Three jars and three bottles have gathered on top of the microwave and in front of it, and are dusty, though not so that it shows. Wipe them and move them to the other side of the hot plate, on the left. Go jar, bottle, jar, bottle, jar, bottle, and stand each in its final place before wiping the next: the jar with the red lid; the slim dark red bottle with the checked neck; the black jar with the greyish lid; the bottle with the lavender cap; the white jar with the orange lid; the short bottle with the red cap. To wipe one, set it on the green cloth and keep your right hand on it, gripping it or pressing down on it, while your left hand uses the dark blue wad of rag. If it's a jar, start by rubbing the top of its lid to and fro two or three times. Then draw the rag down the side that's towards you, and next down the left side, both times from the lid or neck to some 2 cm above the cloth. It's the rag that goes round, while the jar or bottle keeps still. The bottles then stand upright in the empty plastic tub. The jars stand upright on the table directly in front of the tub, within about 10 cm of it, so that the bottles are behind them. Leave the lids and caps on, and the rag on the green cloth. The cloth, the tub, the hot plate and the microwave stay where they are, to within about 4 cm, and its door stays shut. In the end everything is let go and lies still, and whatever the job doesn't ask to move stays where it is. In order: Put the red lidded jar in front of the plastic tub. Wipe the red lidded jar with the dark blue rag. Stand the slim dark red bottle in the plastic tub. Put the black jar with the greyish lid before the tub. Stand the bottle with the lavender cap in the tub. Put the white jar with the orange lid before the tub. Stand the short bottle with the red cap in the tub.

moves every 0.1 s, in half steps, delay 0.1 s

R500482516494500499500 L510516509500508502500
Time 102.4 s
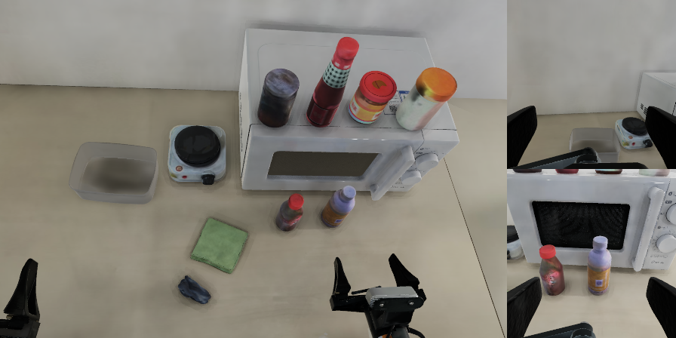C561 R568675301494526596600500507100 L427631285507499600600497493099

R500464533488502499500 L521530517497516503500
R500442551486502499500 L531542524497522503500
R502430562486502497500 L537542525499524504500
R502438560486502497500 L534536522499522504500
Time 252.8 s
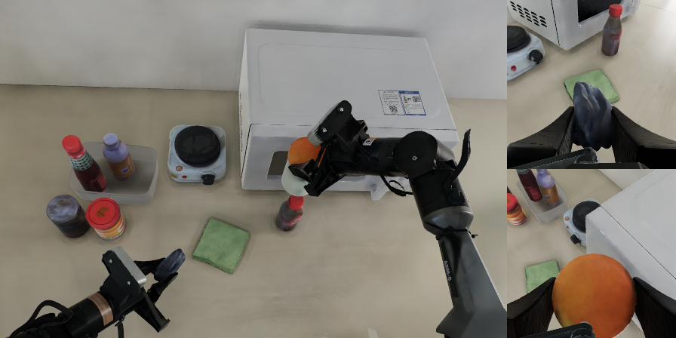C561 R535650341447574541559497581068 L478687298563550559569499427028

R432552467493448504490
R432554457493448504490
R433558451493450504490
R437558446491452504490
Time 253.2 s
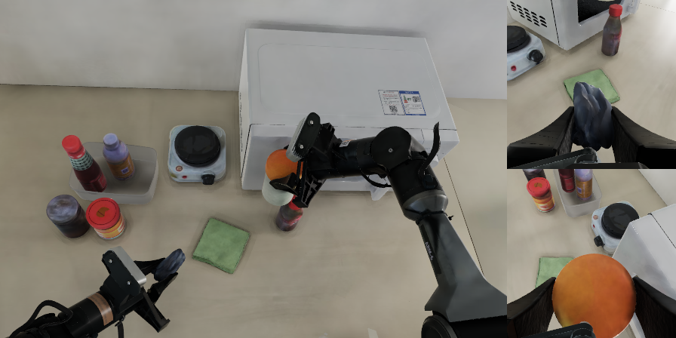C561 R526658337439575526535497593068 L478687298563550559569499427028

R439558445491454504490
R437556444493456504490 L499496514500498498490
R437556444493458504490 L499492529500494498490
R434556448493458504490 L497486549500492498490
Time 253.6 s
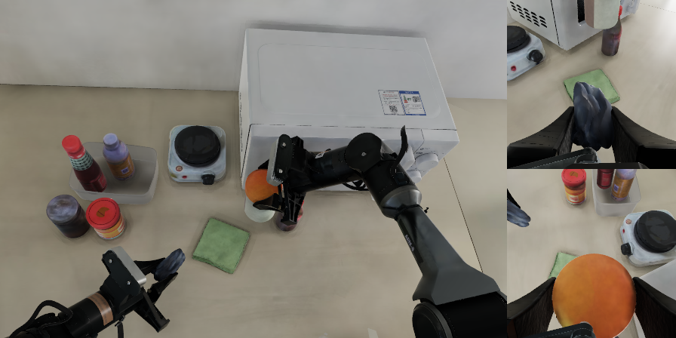C561 R517667330436576510512497599068 L478687298563550559569499427028

R435556452493460504490 L497482563500490500490
R434556458495458505490 L496482569500490500490
R437556463493458504490 L493486566500490502490
R455540473493470504490 L493492548498492501490
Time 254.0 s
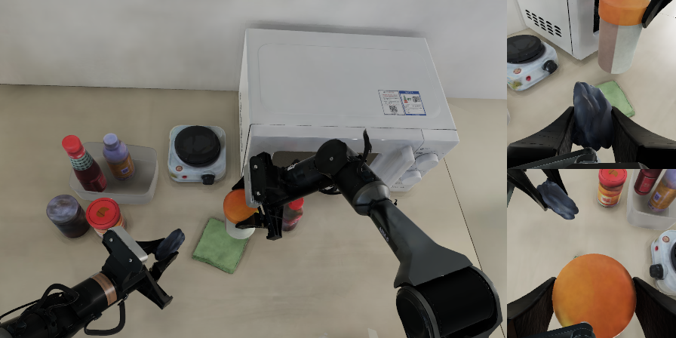C561 R507676324435576495489497599068 L477683308560549563573500431028

R464534479493474504490 L494496535498494501490
R467530482493476504490 L496498528
R469530482493478504490 L496498526498496501490
R472528479491480504490 L496498524
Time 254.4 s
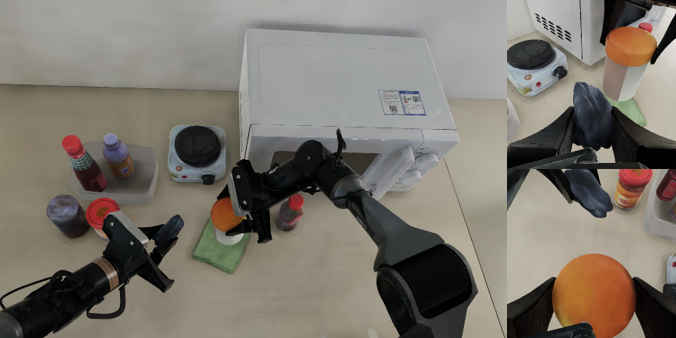C561 R502683323437577487475497597068 L477682313558549565574500433028

R480516479490484506490 L496502518
R486512480490490506490 L495504511
R488512481490492506490 L496504507
R490514483490494506490 L498502508
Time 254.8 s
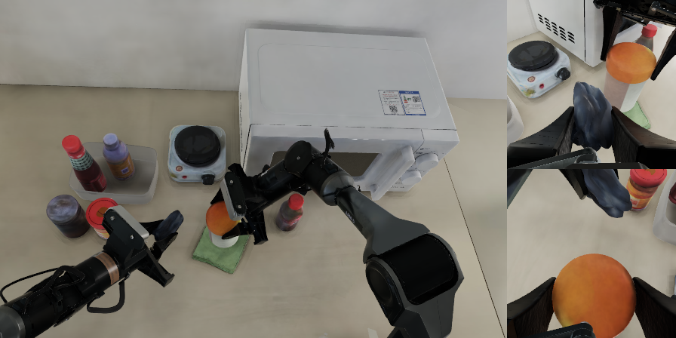C561 R500687322438577483469496595068 L476682315558549565575500433028

R490518483489494504490 L498502508
R490520483489494504490 L498502508
R490520483491496504490 L497502505
R492514484491496504490 L500502502
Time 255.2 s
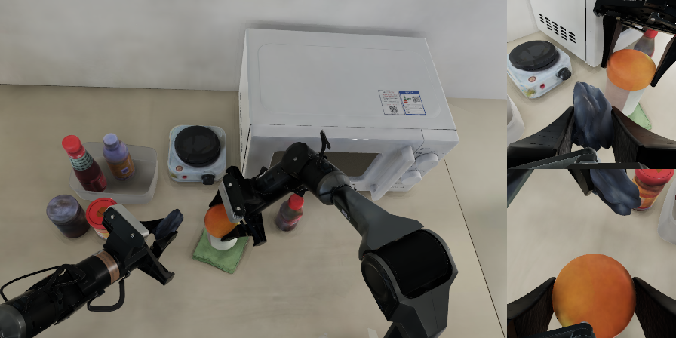C561 R500690322438576480467497594068 L476682316558549565575500434028

R493508484491498504490
R493504484491498504490
R493504484491498504490
R493502484489498504490
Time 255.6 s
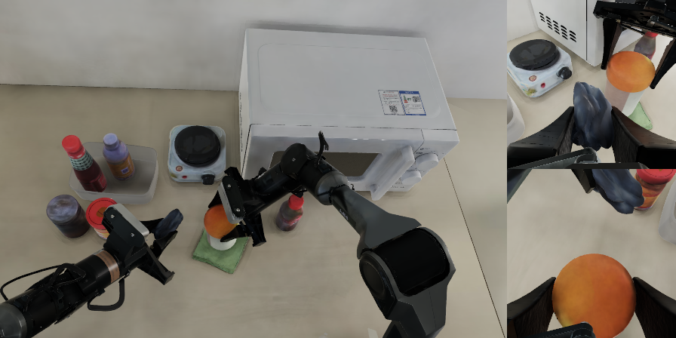C561 R500690322438576481466497594068 L476682316557550565575500434028

R494502482489498504490
R496502483491498504490
R497500487493498503490
R498500491
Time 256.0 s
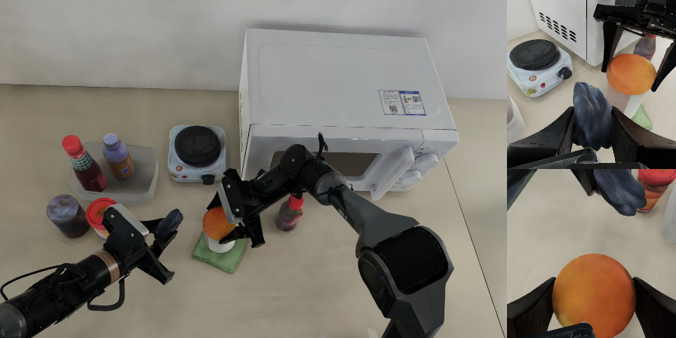C561 R499691321437575478466499594068 L476682316557550565575500434028

R499500496
hold
hold
hold
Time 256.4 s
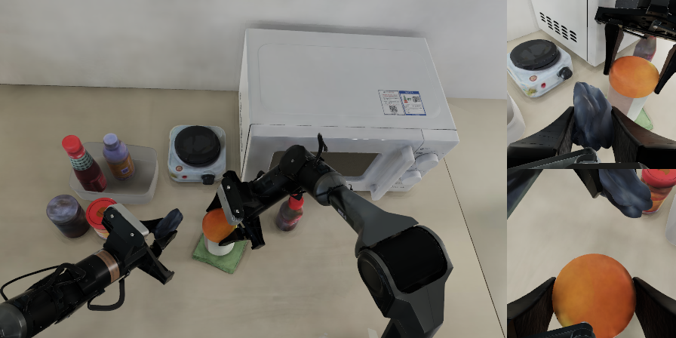C561 R499691320437574477465500594068 L476682316557550565575500434028

hold
R500508500 L527496498498504501490
R500516500 L554490498497510503490
R500518500 L578490502495514505490
R501518502 L585492506495516505490
R501514506 L585498508495516505490
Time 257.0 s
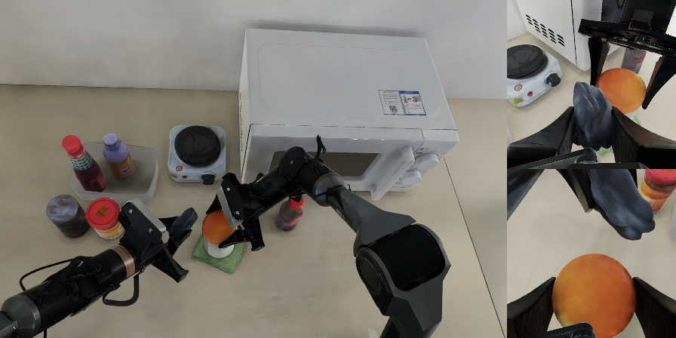C561 R499693319437574475465501594068 L485681317560552561572500430028

R503518505502502499490 L581512513495518505490
R505522503501502496490 L578524518494518507490
R505520503 L558524514495516505490
R507518504501500494490 L537526507497512505490
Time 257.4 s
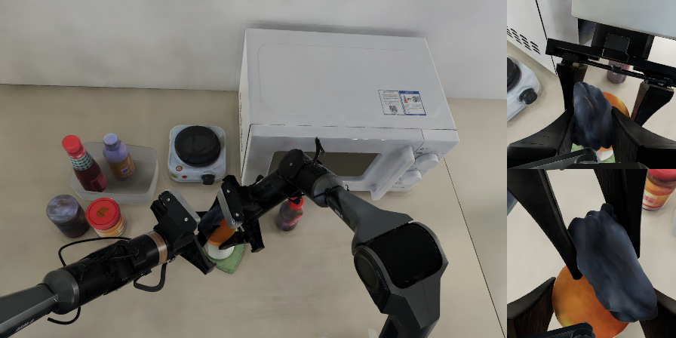C561 R499694319437574475465501594068 L498683320563556554566499425028

R510524502501500494490 L520528501497510503490
R508522502501500494490 L488520481498508501490
R508522502501500494490 L462510460
R507522504501500494490 L455512456
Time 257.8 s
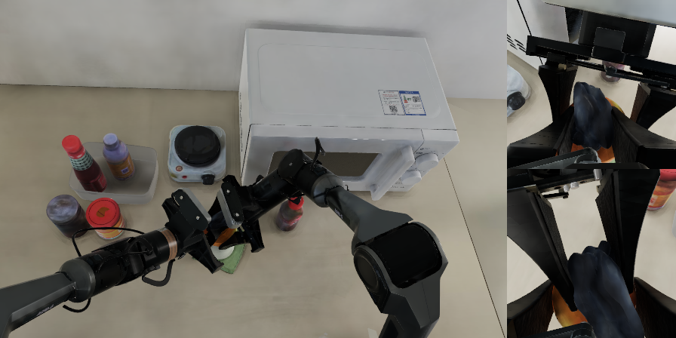C561 R499694319437574475465501594068 L500686320565557550562499421028

R510522502501500494490 L463510467
R510520502501500494490 L476510478
R508520502 L507508504
R507518504 L535506525
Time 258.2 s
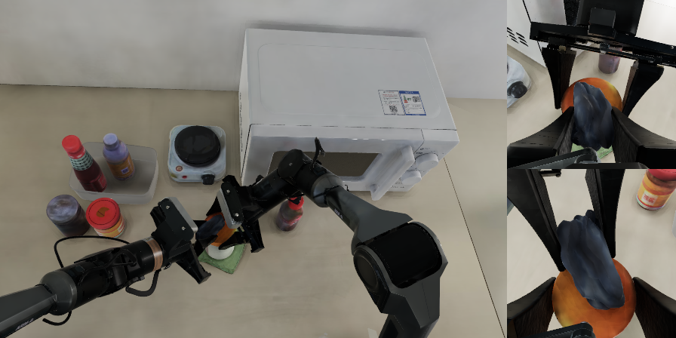C561 R499695319438574475465502594068 L496686316565557550561499421028

R508516502 L546504533
R506514499 L536506523
R506514499 L520506509
R506514501 L484508482
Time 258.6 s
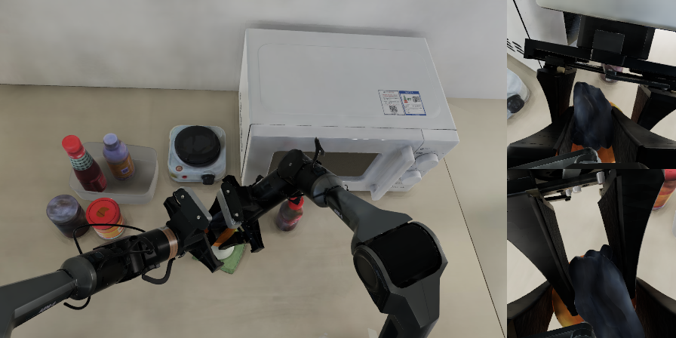C561 R499695319438574475465502594068 L502686321565557550561500421028

R506514499 L454510460
R506514499 L444510452
R506514501 L455510463
R506514501 L473510477
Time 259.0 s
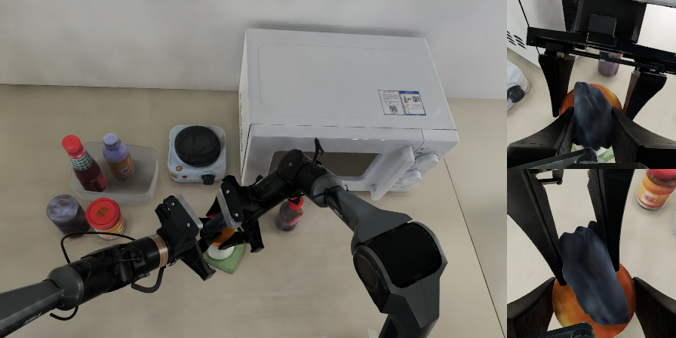C561 R499695319438574475465502594068 L497686317566557550561499421028

R506514499 L507508504
R506514499 L537506525
R506514499 L545504535
R506514501 L533504524
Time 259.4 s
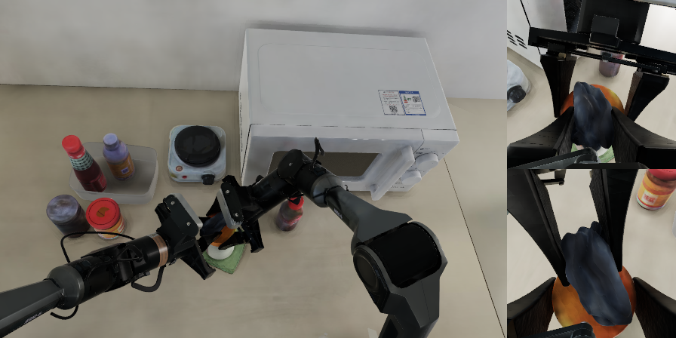C561 R499695319438574475465502594068 L499686319565557550561499421028

R506514501 L518506510
R506514499 L484508482
R506514499 L456508459
R506514501 L444510450
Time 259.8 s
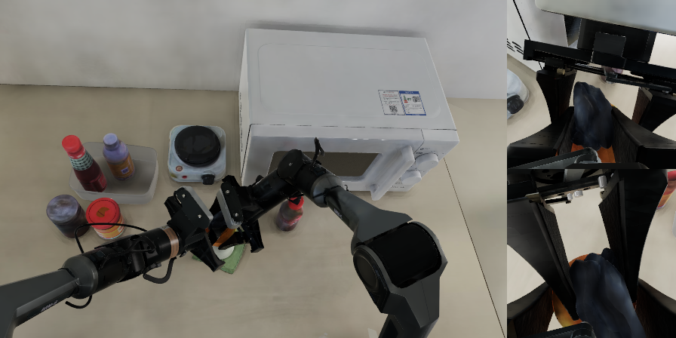C561 R499695319438574475465502594068 L501686321565557550561499421028

R506514499 L436498448500500500490
R506514499 L434486449503500497490
R506514501 L442498439505502495490
R506512501 L457512430508502492490
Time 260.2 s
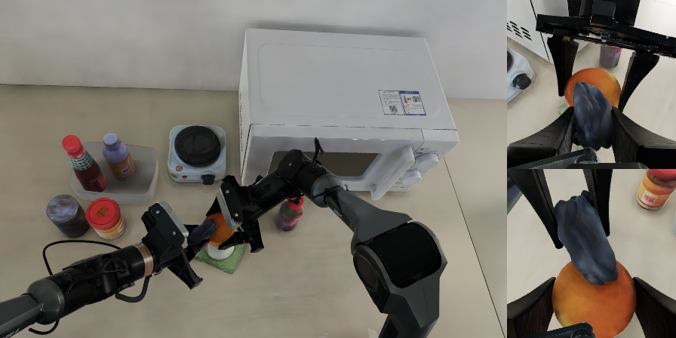C561 R499695319438574475465502594068 L491686313565557550562499421028

R506514499 L472516438509502490490
R506514499 L494534449509500490490
R506514501 L515546460509500488490
R503514495 L531530497508500492490
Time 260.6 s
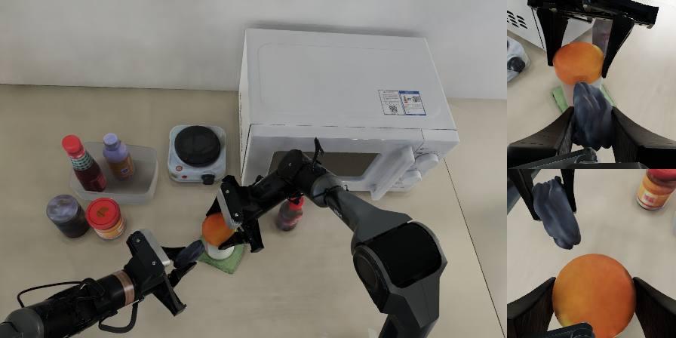C561 R499695319438574475465502594068 L487691303568553551561499421028

R501514488 L534510531508498494490
R503514488 L532506528503500497490
R505514489 L530510513
R504514484 L539528509500502500490
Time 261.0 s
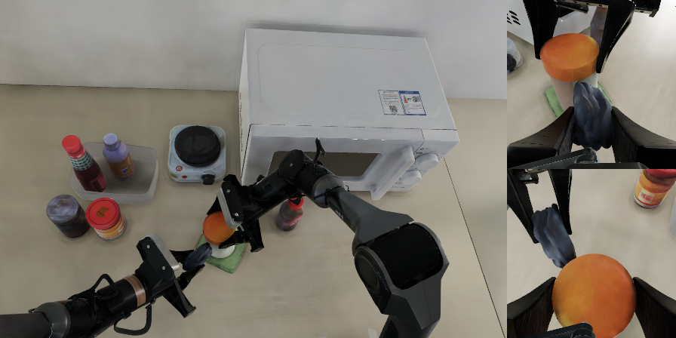C561 R499695320437575477467501594068 L490695304568551553562499422028

R504514482499494498490 L548544505497502503490
R499514477497492497490 L541566501494504507490
R494514472497490497490 L533574502496504509490
R496514474497492497490 L519552508500500502490
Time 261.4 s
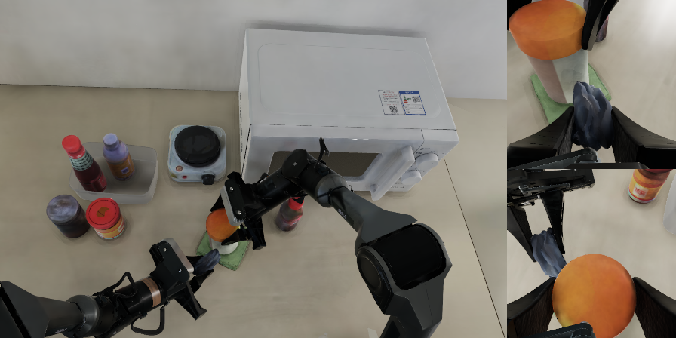C561 R500695322437575480469500595068 L495705304566557549561499421028

R498514473496492499490 L510540509500498500490
R498514481496492499490 L504514491
R498512491496492499490 L501496469
R498512491497494497490 L477468474503496495490
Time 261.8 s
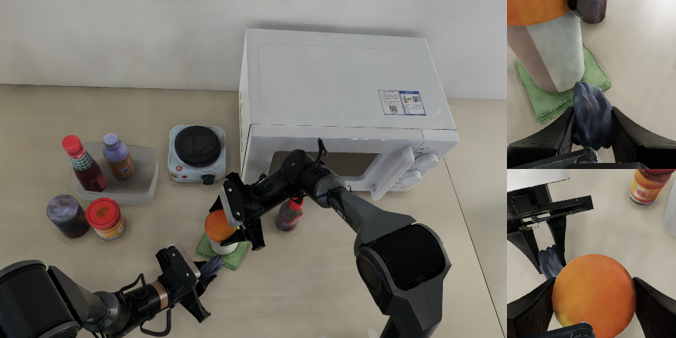C561 R500695321438575480468499595068 L496713303564559549561499421028

R499514487495494497490 L451452482506494493490
R499514487495496497490 L438442492506494493490
R499514487497496497490 L441442513506492493490
R499514487497496497490 L450440529506492493490
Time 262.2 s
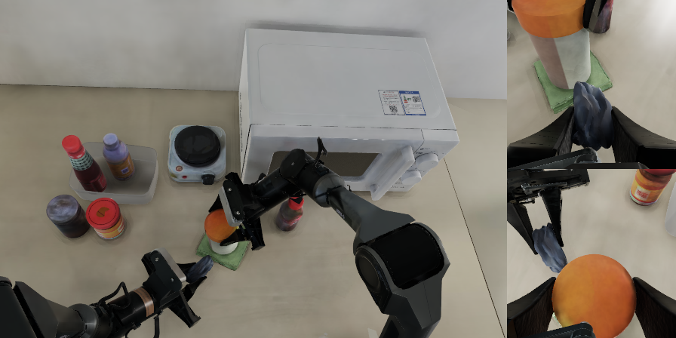C561 R500695321438575479468499595068 L490705301564555554565499424028

R499514487497496497490 L459440535505494495490
R499514487497496497490 L471446545505496495490
R499514487497496497490 L483448556506496493490
R499514487497496497490 L495456548506498493490
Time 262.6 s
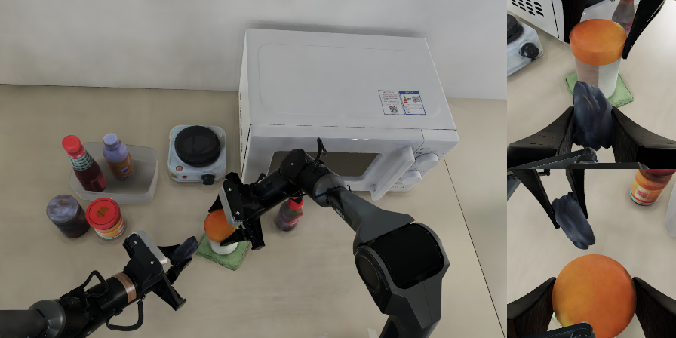C561 R500695321438575479468499595068 L483696309562552559569500427028

R493514488497496497490 L518470529
R487514487497496497490 L540484515
R487514487497496497490 L536504504498502500490
R491514488495496497490 L522524501
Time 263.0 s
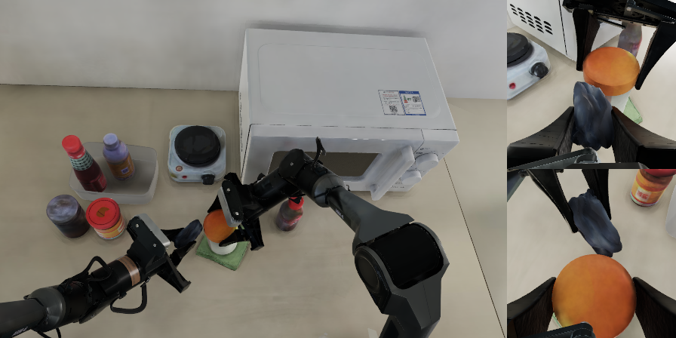C561 R499695321438575479468500595068 L485692315563549560570499428028

R491512486496492499490 L515548497495502505490
R491512486498492500490 L518562494496506507490
R493512486498492500490 L516572492496506507490
R495512488499494498490 L516570493496506507490
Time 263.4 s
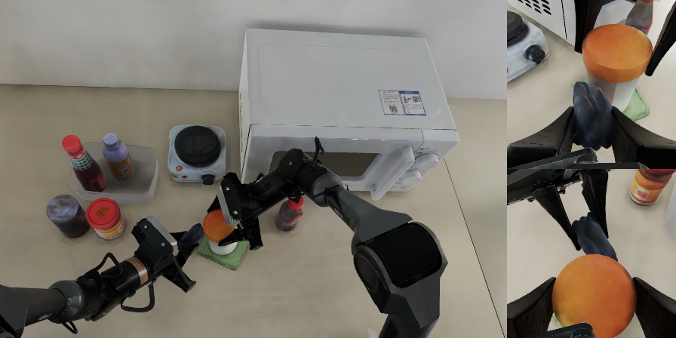C561 R499695321438575479468501595068 L486701315560554559571498430028

R495514488499494498490 L514556495497504503490
R495514488499494498490 L514546495498504501490
R501512488498494500490 L493520488
R509512488498494500490 L472498481
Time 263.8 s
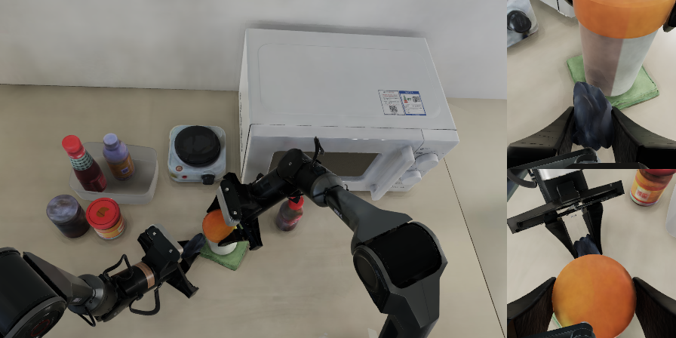C561 R499695321438575478468500595068 L487712315558559556570499429028

R502508490498494500490 L467466476505504497490
R498506491 L473448475505504495490
R494504492 L485440478507504496490
R491502494498496501490 L489452479503504497490
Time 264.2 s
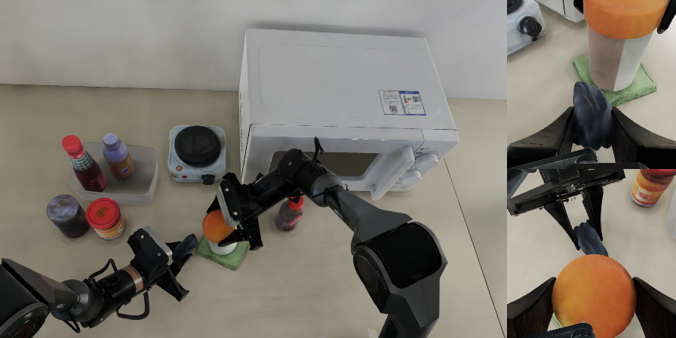C561 R499695321438575478467500594068 L482707313559556558570499429028

R487488495 L485448478503502495490
R483476494499498504490 L483440475504502493490
R485478494 L486456480
R489480495 L492480484
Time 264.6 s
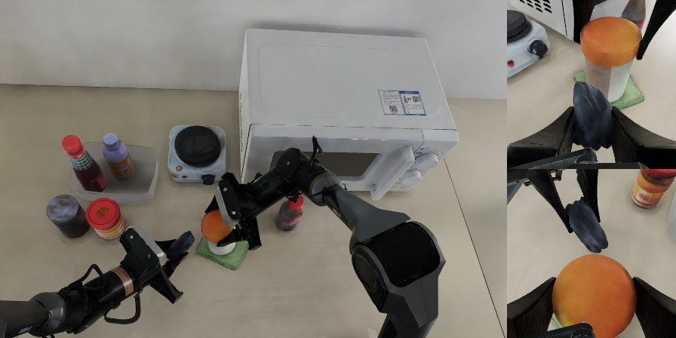C561 R498695321438575477466500594068 L481697310561552559570500428028

R490480498 L495498488
R492480498 L496500489
R492482498 L496500491
R494482499 L496500491
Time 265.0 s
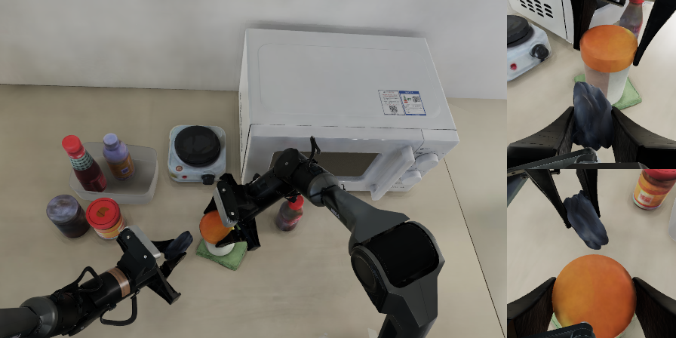C561 R497695320438575477466501594068 L480696310562552559569499428028

R496484499 L497500493
R498486501 L499500496
R498488501
R500490502
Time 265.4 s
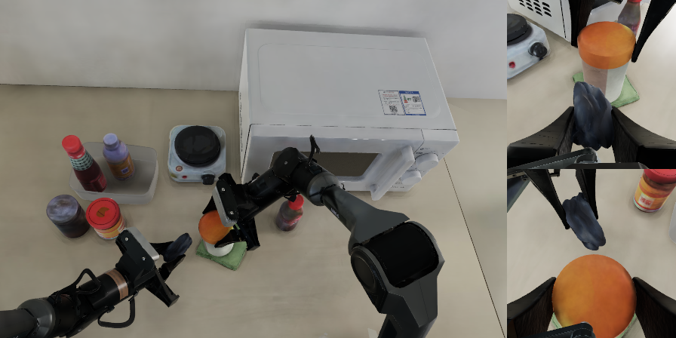C561 R497694320438575476465501594068 L480696309562552558569499428028

R500494502
R500494502
hold
hold
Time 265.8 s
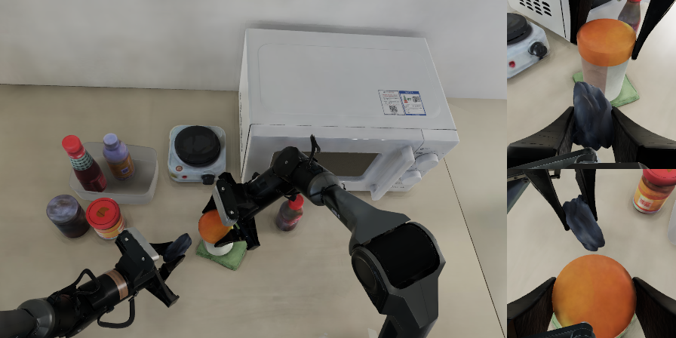C561 R497693320438575476465501594068 L480696309562552558569499428028

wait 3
R487478501499506504490 L483490504502492500490
R477458501498512508490 L466480506502486499490
R458462504497526512490 L442472509502478499490
R441478507497538512490 L427470514502470499490
R432496511499548506490 L419468514502466499490
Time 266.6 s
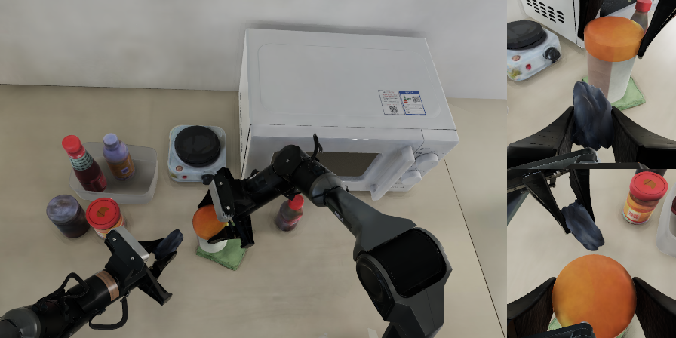C561 R492687320433572481473500596068 L474692309559549564574500433028

R429508512498552501490 L417468513502466499490
R431514515498554500490 L417468513502466499490
R433516515500556500490 L417468511502466499490
R437516516500556500490 L417468511502466499490
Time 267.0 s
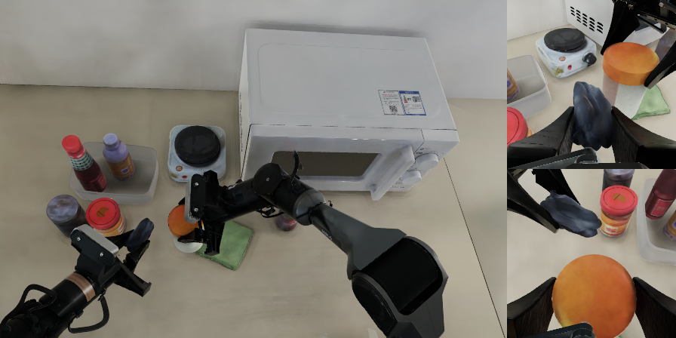C561 R480688321429570499499500600068 L461685312546546576585500448028

R439514516500556500490 L417468511502464499490
R444510518500554500490 L418466509502464499490
R449508517502552499490 L418466509502466499490
R464508514503544497490 L428468508500470498490
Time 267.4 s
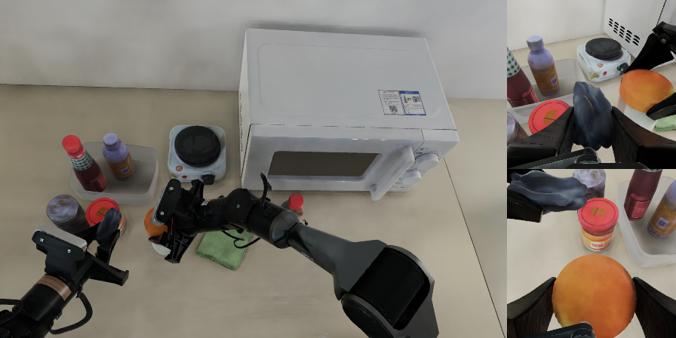C561 R469689321431570518527503596068 L448679313531543585594500466028

R478506513505536497490 L438468508500474498490
R477496519504528499490 L463476508500484498490
R471486526504522501490 L484486507500492498490
R459474544506522501490 L497492505
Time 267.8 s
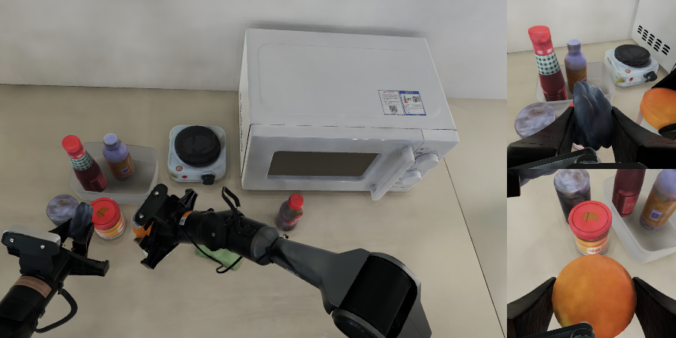C561 R464690320437573528545504589068 L438675314519542589598499479028

R452468554509520504490 L501492504
R464478541510514502490 L501492504
R472506532510508502490 L501492504
R478528526508506502490 L501494502
